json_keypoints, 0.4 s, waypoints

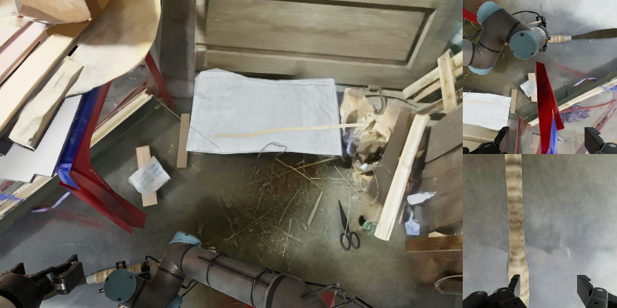R 355 405 95, 7 22 -97, -99 -6 -9, 71. L 363 391 641, 50 -2 -87, 2 100 -1, 88. Camera 239 86 1311, 38 -7 -92, -17 -99 0
{"right": {"points": [346.0, 379.0, 212.1, 399.8, 407.5, 99.1, 309.6, 402.4, 91.3]}, "left": {"points": [303.0, 393.0, 745.3, 364.0, 444.7, 640.8, 361.7, 337.1, 641.7]}}

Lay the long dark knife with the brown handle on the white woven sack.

{"right": {"points": [399.5, 369.9, 170.2, 454.0, 397.3, 57.4, 364.4, 392.2, 49.0]}, "left": {"points": [303.0, 392.9, 745.4, 364.0, 444.6, 641.0, 361.9, 337.0, 641.9]}}
